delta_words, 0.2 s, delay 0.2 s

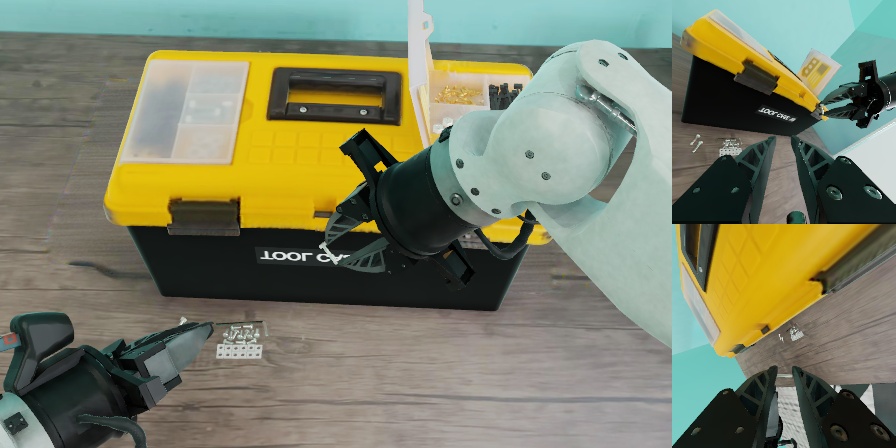R 2 570 441, -59 78 21, 61 60 -52, 21. L -123 621 385, 67 23 70, 65 -64 -41, 19. Camera 784, 0 77 64, 100 0 0

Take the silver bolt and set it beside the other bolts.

R left 39 down 7 near 16 tipnear 5 cw 3 tipleft 7 close 11 L right 16 up 21 tipnear 1 tipright 6 open 1
